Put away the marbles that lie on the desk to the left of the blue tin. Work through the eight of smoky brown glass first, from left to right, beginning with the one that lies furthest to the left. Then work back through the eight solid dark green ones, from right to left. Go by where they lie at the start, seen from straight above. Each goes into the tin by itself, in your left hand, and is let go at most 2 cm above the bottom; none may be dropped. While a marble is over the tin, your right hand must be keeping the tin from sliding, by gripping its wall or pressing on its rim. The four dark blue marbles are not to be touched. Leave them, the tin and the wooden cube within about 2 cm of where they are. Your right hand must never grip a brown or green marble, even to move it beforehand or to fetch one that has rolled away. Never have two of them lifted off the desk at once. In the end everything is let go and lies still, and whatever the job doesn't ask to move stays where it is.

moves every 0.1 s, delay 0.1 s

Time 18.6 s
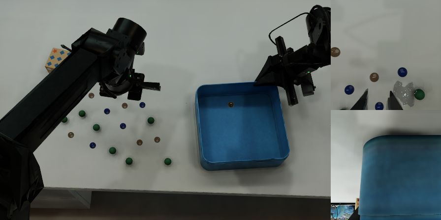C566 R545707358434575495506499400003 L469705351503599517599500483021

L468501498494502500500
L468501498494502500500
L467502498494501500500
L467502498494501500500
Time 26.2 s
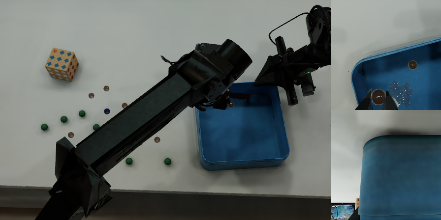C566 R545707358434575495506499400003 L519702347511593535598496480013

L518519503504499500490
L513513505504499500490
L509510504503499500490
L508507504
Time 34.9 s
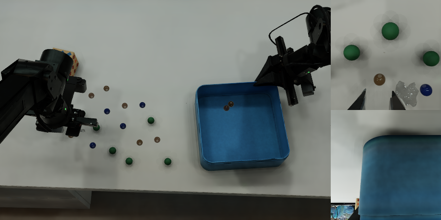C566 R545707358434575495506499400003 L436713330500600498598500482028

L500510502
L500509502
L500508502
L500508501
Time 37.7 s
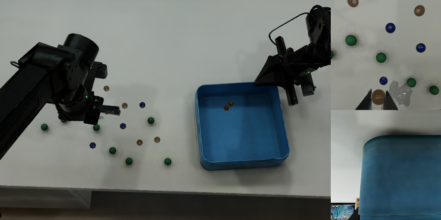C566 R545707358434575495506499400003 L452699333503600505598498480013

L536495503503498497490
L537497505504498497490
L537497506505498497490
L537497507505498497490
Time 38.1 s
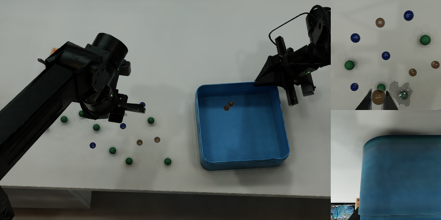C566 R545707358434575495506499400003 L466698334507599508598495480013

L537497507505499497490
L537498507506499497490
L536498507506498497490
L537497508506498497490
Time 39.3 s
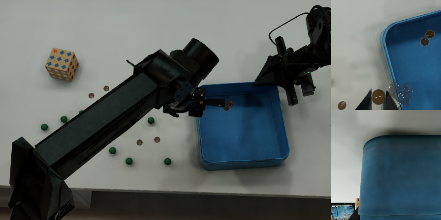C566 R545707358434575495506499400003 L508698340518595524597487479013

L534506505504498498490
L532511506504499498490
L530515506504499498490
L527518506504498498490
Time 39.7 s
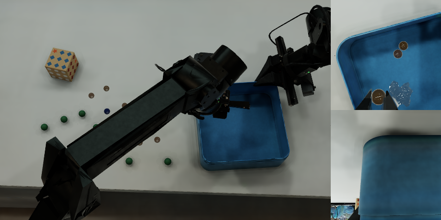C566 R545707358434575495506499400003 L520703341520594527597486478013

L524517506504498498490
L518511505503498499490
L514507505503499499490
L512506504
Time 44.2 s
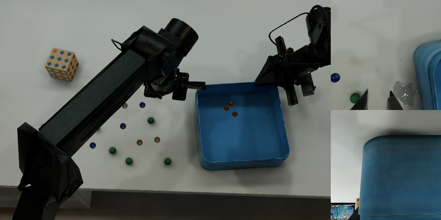C566 R545707358434575495506499400003 L494702350510598517598493483021

L466505504494502503500
L466505502494502503500
L466506502494501502500
L466506502494501502500
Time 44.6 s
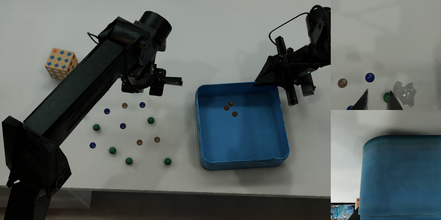C566 R545707358434575495506499400003 L481704352506599511598496483021

L466505503494502502500
L466505502494502502500
L466506502494502502500
L467508502495501502500
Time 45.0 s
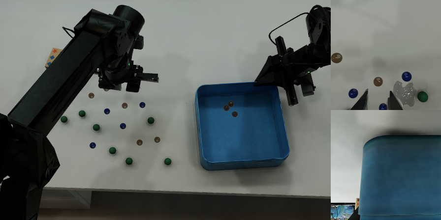C566 R545707358434575495506499400003 L468706354503600505599498483021

L467510502495501502500
L470510502495502501500
L478508501496502501500
L483509499497501501500
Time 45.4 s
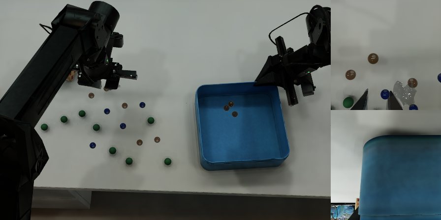C566 R545707358434575495506499400003 L456707356501600502599500483021

L487509499
L487508500
L488505502499501500500
L490504501
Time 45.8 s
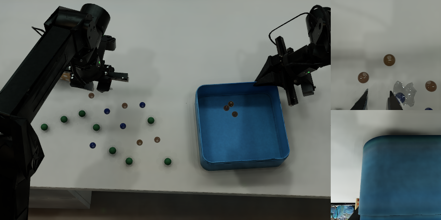C566 R545707358434575495506499400003 L451710356499600499598500483021

L492503501
L493504500
L492505500
L493504500
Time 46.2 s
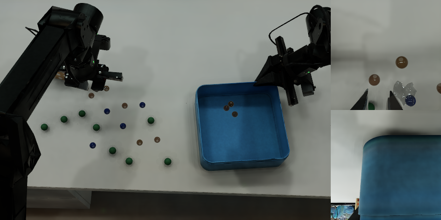C566 R545707358434575495506499400003 L448711357499600499598501482021

L495502500
L498501499
L499501498
hold
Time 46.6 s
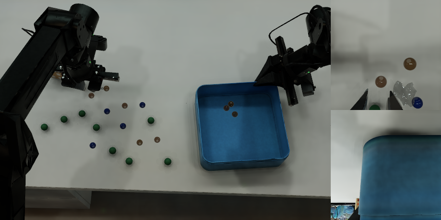C566 R545707358434575495506499400003 L446712357499600499598501483021

hold
hold
hold
hold
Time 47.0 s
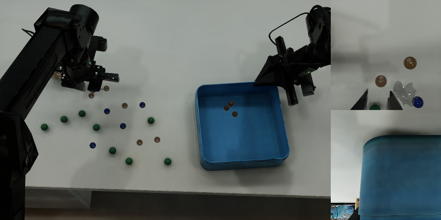C566 R545707358434575495506499400003 L446712357499600499598501482021

hold
L501505500499500499512
L501509500499500500512
L500511500499500500507
L500512499
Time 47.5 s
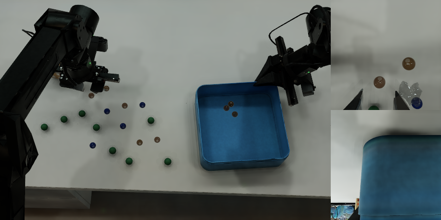C566 R545707358434575495506499400003 L447713357500600499598500482031

L500513499
L500513500
L500513500
L500510500
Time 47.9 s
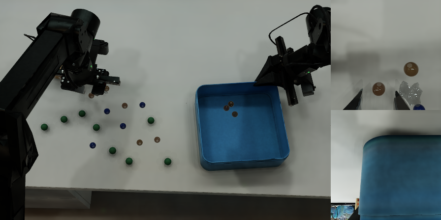C566 R545707358434575495506499400003 L447716357500600499598500482032

L500507499
L500505499
L500505499
L500504499
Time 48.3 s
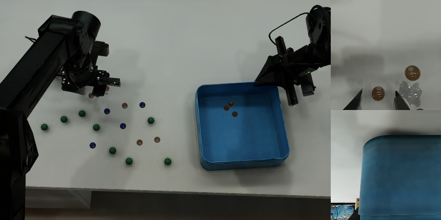C566 R545707358434575495506499400003 L447717357500600499598500482032

L500504499
L500504500
L500503500
hold
hold
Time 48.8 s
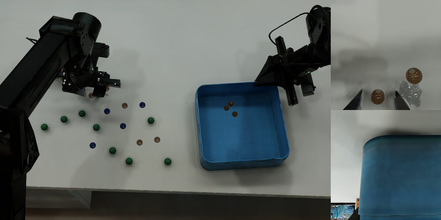C566 R545707358434575495506499400003 L447718356500600498598500482032

hold
L500499500501500500468
L500499500501500500468
L500499500500500500482
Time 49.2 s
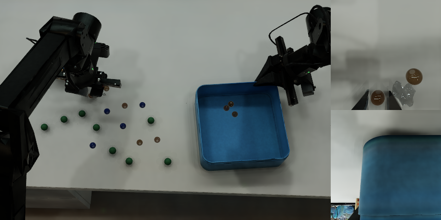C566 R545707358434575495506499400003 L447719356500600498598500482016

L500498500500500500488
L500499500500500500488
L500500499500500500488
L503487499
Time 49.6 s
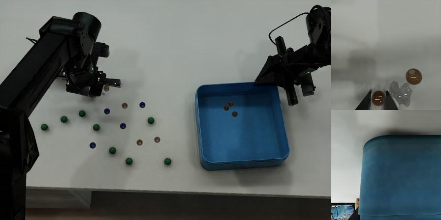C566 R545707358434575495506499400003 L447718357500600498598500482013

L506474499
L516464497502500499490
L524461493
L529463492502500498490
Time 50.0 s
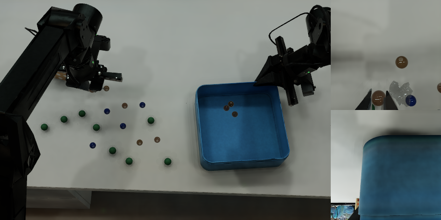C566 R545707358434575495506499400003 L450709357500600499598500481013

L529468491502499498490
L529476491502499498490
L530479492503499498490
L533485492503499497490
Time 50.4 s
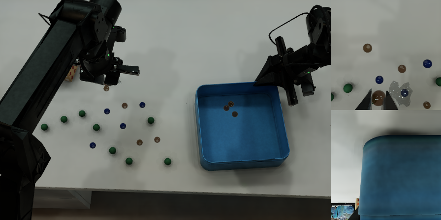C566 R545707358434575495506499400003 L461699354503600503598498481013

L534489493504499497490
L535493493504499497490
L536495495505499497490
L536496495505499497490
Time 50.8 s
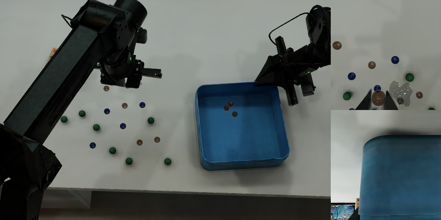C566 R545707358434575495506499400003 L473696351505600506598496480013

L535497496505499497490
L535498496506498497490
L535499497506498497490
L535500496505499498490
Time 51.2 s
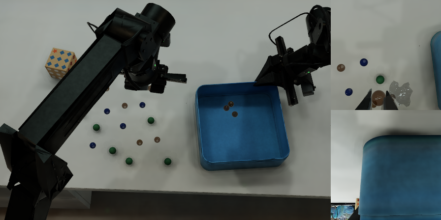C566 R545707358434575495506499400003 L487695348510599512598493480013

L535499496505499498490
L535502496504499498490
L535502496504498498490
L534505496505498498490
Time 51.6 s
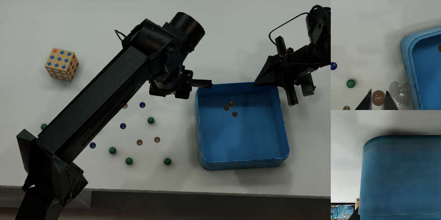C566 R545707358434575495506499400003 L500694346513598517597491480013

L533508495504499498490
L533512497504499498490
L532516498504499498490
L529520498504498499490
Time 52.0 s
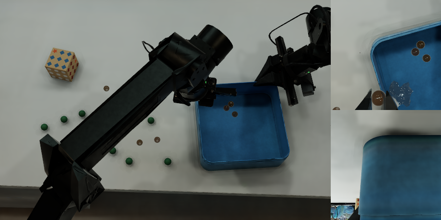C566 R545707358434575495506499400003 L512697344515597520597489479013

L528523498504499498490
L526524498504499499490
L523522500503499499490
L517518500503499499490
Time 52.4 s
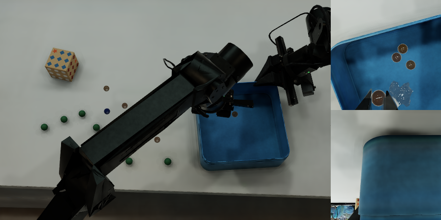C566 R545707358434575495506499400003 L522706342517596523597488479013

L513514501
L512511502
L512509501
L510510500
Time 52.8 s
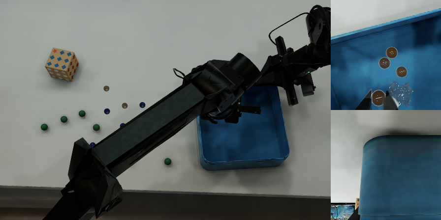C566 R545707358434575495506499400003 L526711341518595524597487479013

L508508500
L507506501
L507506502
L507507501
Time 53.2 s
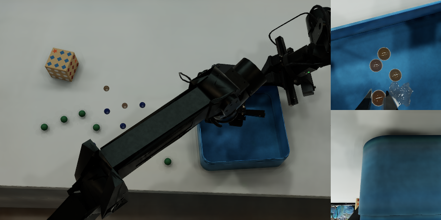C566 R545707358434575495506499400003 L529713341518595524597487479013

L506506501
L504504501
L502502500
hold
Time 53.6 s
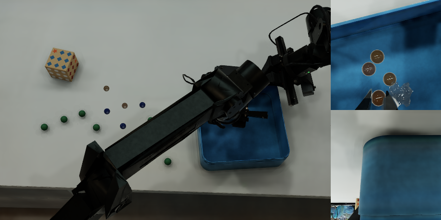C566 R545707358434575495506499400003 L530715341518595525597487479013

hold
hold
hold
hold
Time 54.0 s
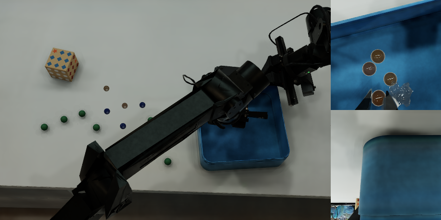C566 R545707358434575495506499400003 L530715340517595525597488480013

hold
hold
hold
L500501500500500501514
L500501500500500500508
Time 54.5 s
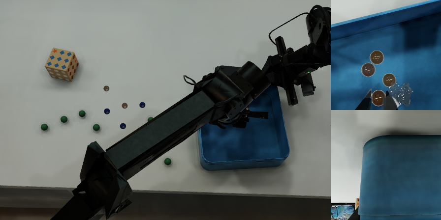C566 R545707358434575495506499400003 L530715341517595526597488480014

L499501500499500501505
hold
L500497500
hold
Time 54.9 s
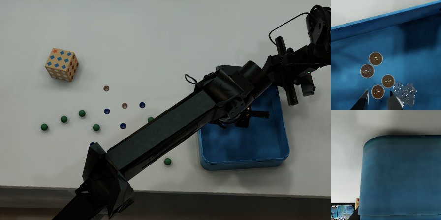C566 R545707358434575495506499400003 L531715341517595526597488480021

hold
L495488502
L490475504
L479467506
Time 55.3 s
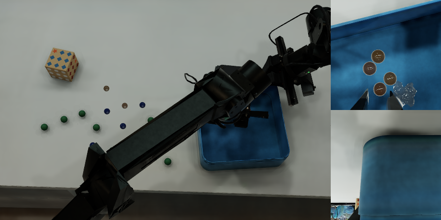C566 R545707358434575495506499400003 L530713341516595526597489480021

L471466507498500500500
L469469509498500501500
L469475509497501501500
L467486507496502503500
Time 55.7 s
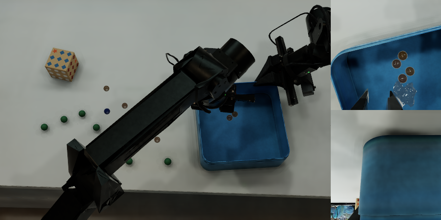C566 R545707358434575495506499400003 L519703345515596524598489482021

L466491507496502502500
L465496508496502503500
L467499510496502502500
L468502509495502502500
